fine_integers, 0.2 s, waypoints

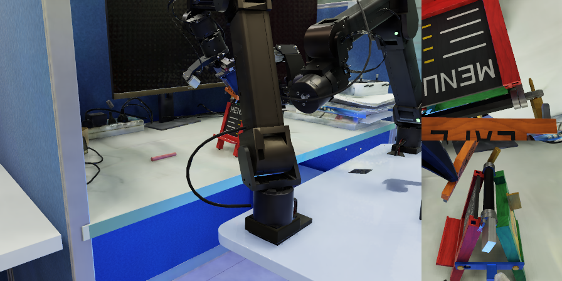R 184 70 156, 92 -19 -35, -19 -98 1, 26. L 321 65 176, -11 -46 -88, 88 -46 13, 59. Camera -294 702 267, 71 -65 -26, -68 -74 0
18435,6971,15552,24744,-2324,17151,2608,32092,6468,17616,23708,13822,-4730,5920

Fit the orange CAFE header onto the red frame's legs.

18433,6987,15523,24748,-2316,17150,2612,30857,5679,17963,21356,17085,-6242,1818
